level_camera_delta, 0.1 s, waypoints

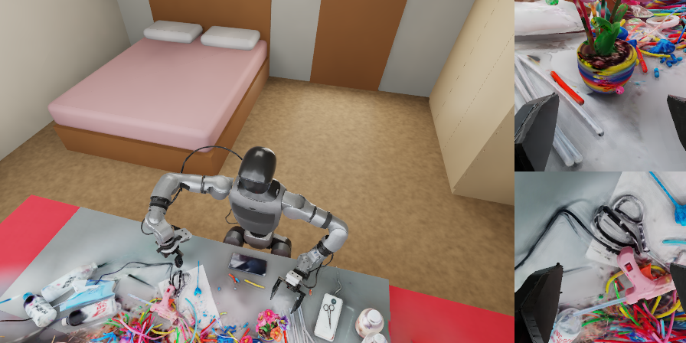R -317 1000 526, -3 100 -4, 75 0 -66, 79. L 89 1071 389, -55 21 -81, -83 0 56, 79. Camera 1141, 0 71 70, 100 0 0

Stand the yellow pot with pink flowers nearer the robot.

R500500501500500500501 L476507462500500500501
